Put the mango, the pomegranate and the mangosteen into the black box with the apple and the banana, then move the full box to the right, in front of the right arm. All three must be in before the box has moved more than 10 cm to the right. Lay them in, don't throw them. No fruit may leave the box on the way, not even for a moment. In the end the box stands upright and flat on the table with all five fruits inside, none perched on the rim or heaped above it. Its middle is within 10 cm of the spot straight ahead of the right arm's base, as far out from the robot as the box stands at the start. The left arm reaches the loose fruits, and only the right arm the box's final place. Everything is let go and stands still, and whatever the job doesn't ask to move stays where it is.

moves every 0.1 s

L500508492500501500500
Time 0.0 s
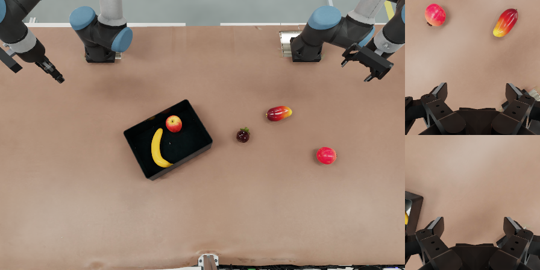C572 R371688369498600498425500566085 L638690371501600501425501566085

L500515484500503500500
L500534464500507500500
L500551448500512500500
L501565434501517500500
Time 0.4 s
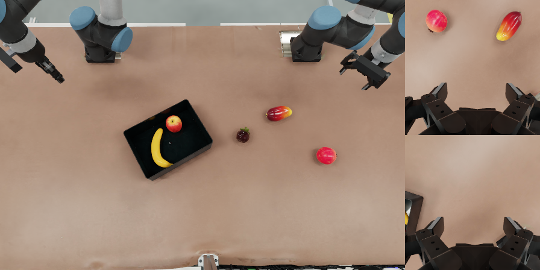C572 R371688369498600498425500566085 L638696364501600500429501570085

L501575425501521500500
L502580420501524501500
L502583418501526501500
L502585417501527501500
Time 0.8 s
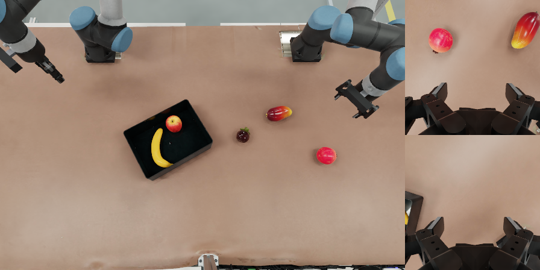C572 R371688369498600498425500566085 L638714345501600500443500582085

L502585416500527501500
L501579422500524501500
L501574427500520500500
L501560442500515500500
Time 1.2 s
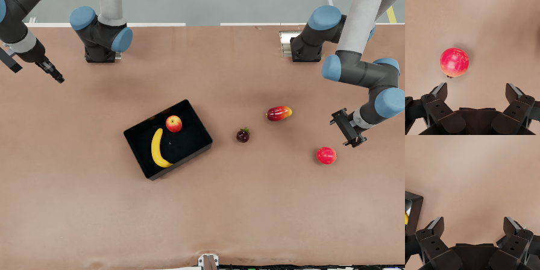C572 R371688369498600498425500566085 L638732325500600500461500592085

L501547454500510500500
L501531470500506500500
L502519482501503500500
L502511491
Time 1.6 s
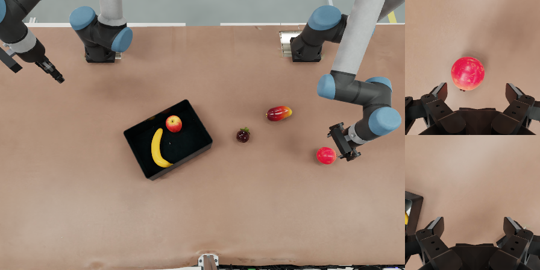C572 R371688369498600498425500566085 L638741316500600500467500595085

L502506496
L501504499
L501503500
L501502501
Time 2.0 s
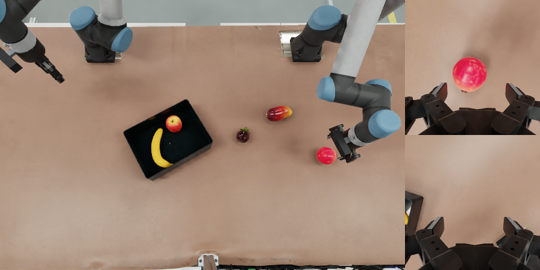C572 R371688369498600498425500566085 L638742315500600500468500595085

hold
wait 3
L501510498
L503519494
L503538493
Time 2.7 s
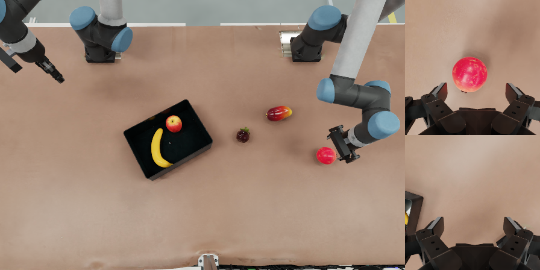C572 R371688369498600498425500566085 L639744315500600501468499595085

L503555493
L503561495
L502562497
L501552499
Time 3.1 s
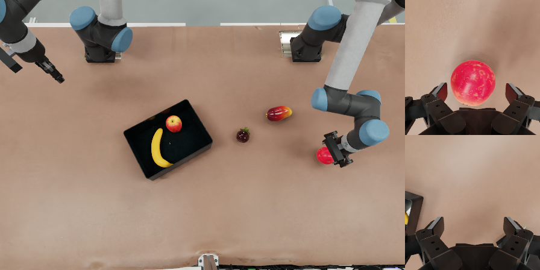C572 R371688369498600498425500566085 L639757313500600501468499595085

L501542500
L500529501
L500520501
L500511501499500500460
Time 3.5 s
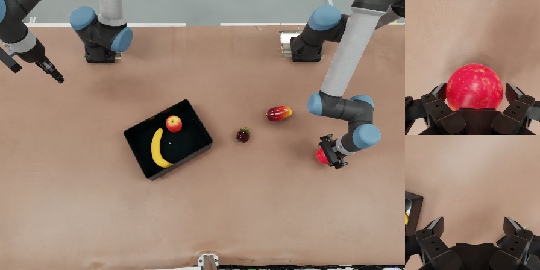C572 R371688369498600498425500566085 L639765313500600501468499595085

L500504501499500500460
L500501501500500500460
hold
L500500501500500500460
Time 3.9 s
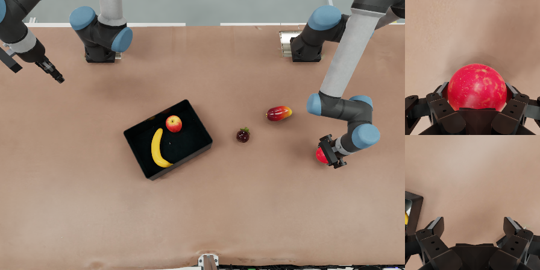C572 R371688369498600498425500566085 L639766313500600500468500595076

L500500501500500500460
L500500501500500500460
L500490500
L500479500
L496454501
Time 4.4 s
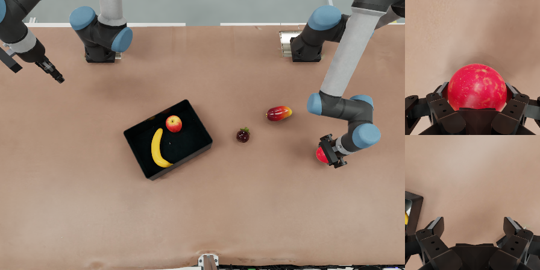C572 R371688369498600498425500566085 L639764314500600501468499595076

L492431500500499501490
L473420502500498501490
L455415503500496502490
L431429505501495502490
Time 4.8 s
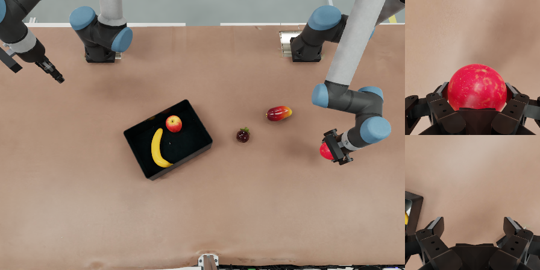C572 R371688369498600498425500566085 L635748314499600502466498594076

L413444507501494502490
L400463509501494502490
L392477510501493502490
L387486511501493503490
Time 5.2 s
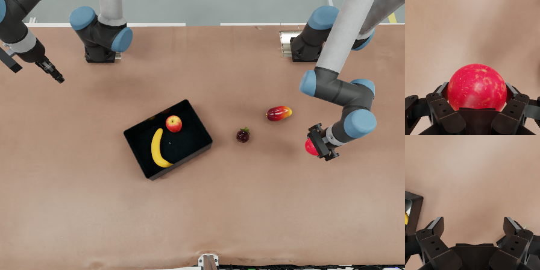C572 R371688369498600498425500566085 L613738316498600503461497592076

L385491511501492503490
L384495511502492503490
L384497511502492503490
L384498512502491503490
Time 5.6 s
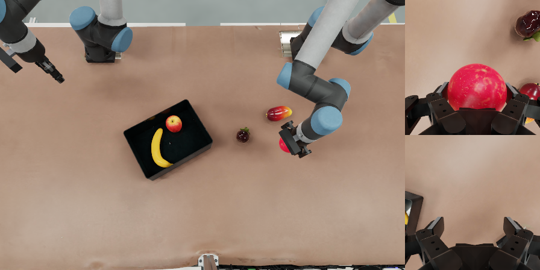C572 R371688369498600498425500566085 L586736319495600504455494589076

L384499512502491504490
L383499512502491504490
L383500512503491504490
L383500512503491504490
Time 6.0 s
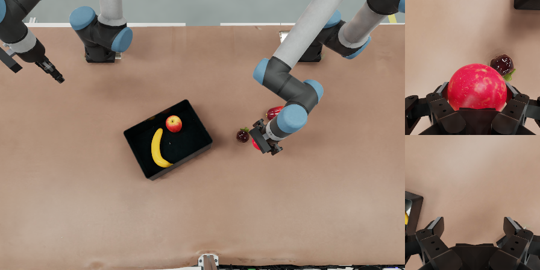C572 R371688369498600498425500566085 L558736321492600505448491585076

L383500512503491503490
L383500513503491503490
L383500513502491503490
L383500513502491503490
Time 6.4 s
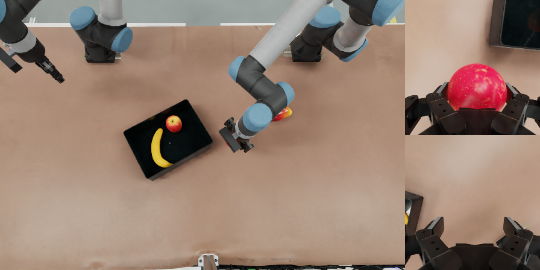C572 R371688369498600498425500566085 L531736324489599507442488581076

L384500513502491503490
L384500513502492503490
L384500513502492503490
L384501513502492503490
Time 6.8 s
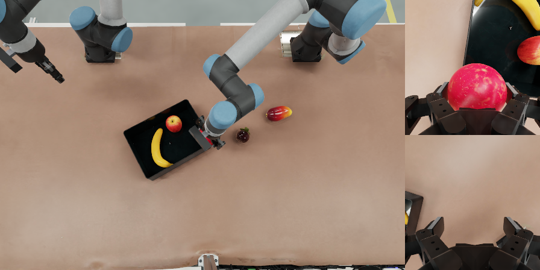C572 R371688369498600498425500566085 L503736326486599507437485576076

L384502514502493503490
L390518513502493503490
L396533513502494503490
L417551511502495502490
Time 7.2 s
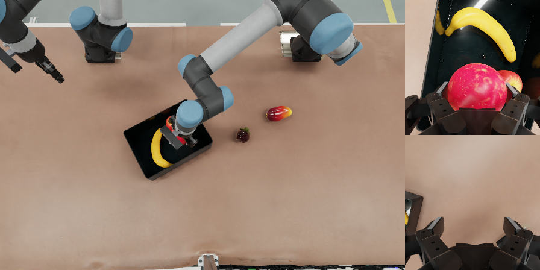C572 R371688369498600498425500566085 L477739329483598508433482572076

L437564509502495502490
L458566507501497501490
L473564505
L484553504
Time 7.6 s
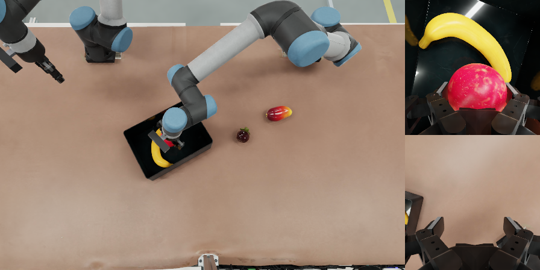C572 R371688369498600498425500566085 L466754330482598509431481570076

L490542503
L494529502
L496520502
L497513502500500500514
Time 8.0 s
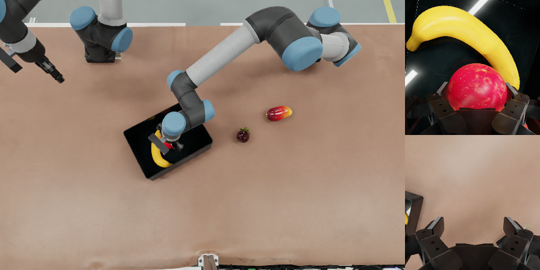C572 R371688369498600498425500566085 L464762330481598509431481569076

L498509502500500500509
L498506502500500500509
L498504503500500500509
L498503503500500500509
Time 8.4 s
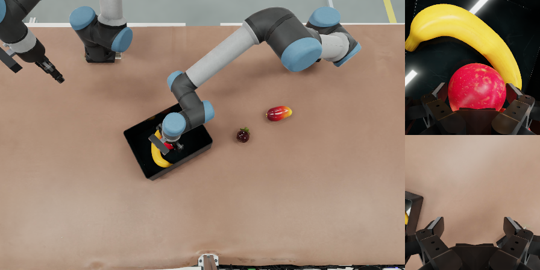C572 R371688369498600498425500566085 L464763330481598509431481569085

L498503503
L498503502
L499502502
hold
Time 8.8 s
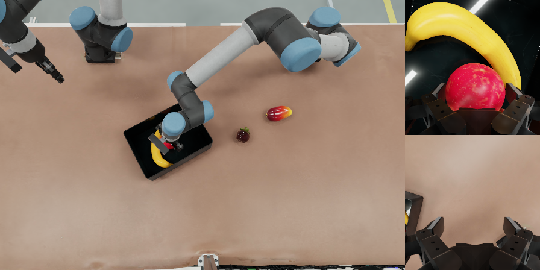C572 R371688369498600498425500566085 L464764331481598509431481569085

hold
hold
hold
hold
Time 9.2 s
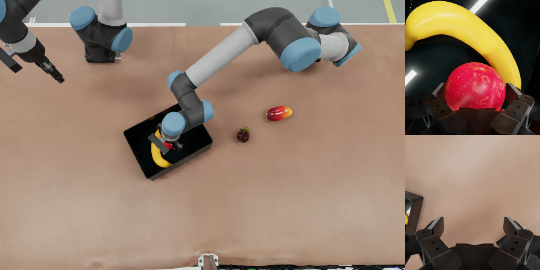C572 R371688369498600498425500566085 L464764331481598509431481569085

hold
hold
hold
hold
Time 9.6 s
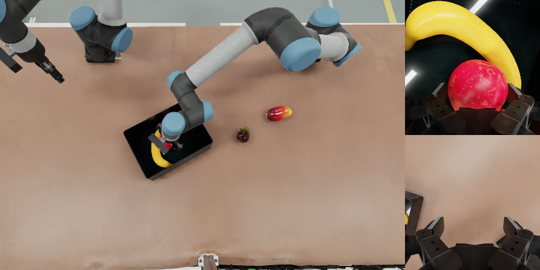C572 R371688369498600498425500566085 L464764331481598509431481569085

hold
L502489498
L504479497
L514457496500496499500
L523436494500493499500
L545432495500487497500
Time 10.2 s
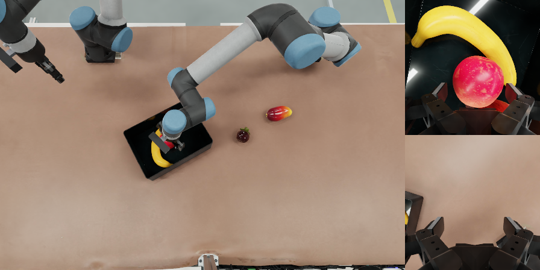C572 R371688369498600498425500566085 L466756330482598508429481568085

L564433497500482496500
L584450501500476494494
L598466504499472493494
L607480506499469492494
